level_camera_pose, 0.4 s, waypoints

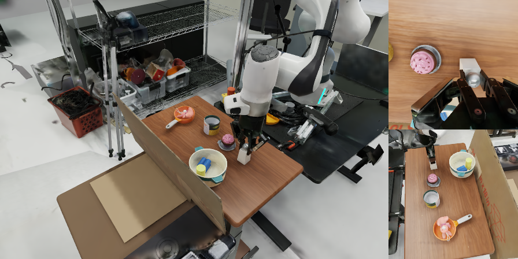R 177 593 581, 0 100 0, 69 0 -73, 29. Camera 655, 0 66 75, 100 0 0
R544648395500600500569500427029

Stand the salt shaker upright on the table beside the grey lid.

R544649396500600500569500427005
